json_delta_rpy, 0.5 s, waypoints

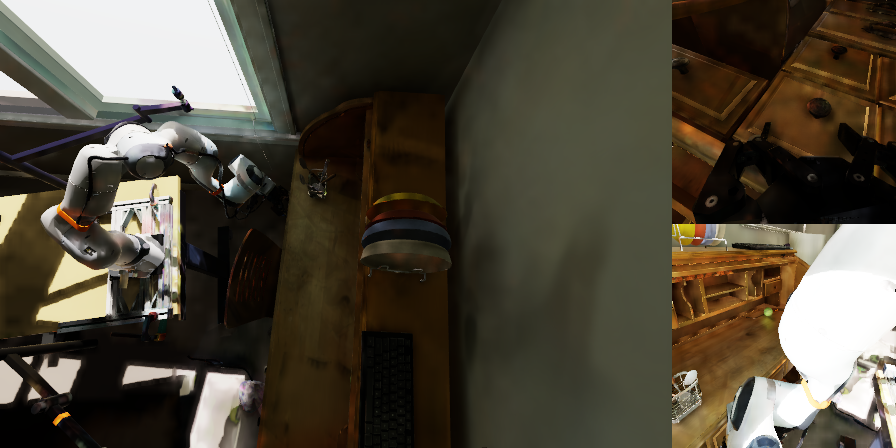R 584 165 -81, 52 -46 -72, 18 88 -43, 83. Camera 739 -320 1270, 3 28 -96, 99 -13 0

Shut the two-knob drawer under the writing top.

{"arm": {"position": {"x": -8.2, "y": 6.0, "z": 12.5}, "rotation": {"roll": -0.8, "pitch": -0.6, "yaw": 0.0}, "grip": 0.97}}
